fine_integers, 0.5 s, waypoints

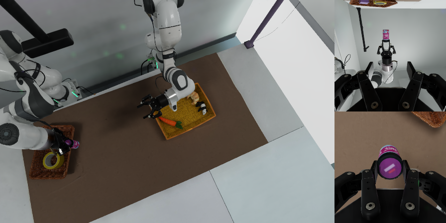R 486 -301 326, -1 0 -100, -99 -11 1, 43. L 462 98 284, 13 -99 3, 99 14 1, 70. Camera 767 131 1204, -26 11 -96, 38 92 0
48605,-30064,32619,23380,-20898,-160,4266,46189,9831,28390,10989,12406,-11090,6985

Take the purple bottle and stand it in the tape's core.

47575,-47104,29073,23467,-20914,-8,228,45437,9882,27672,11150,12670,-11247,7035
